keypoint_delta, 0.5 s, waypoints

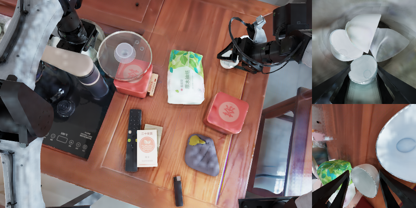R 236 593 295, -54 81 25, 81 58 -12, 67. L -204 582 306, 0 100 -5, 39 4 92, 54. Camera 626, 2 97 25, 100 -2 0

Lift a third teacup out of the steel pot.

R513467490500504494512504500 L510438500506476559505512573
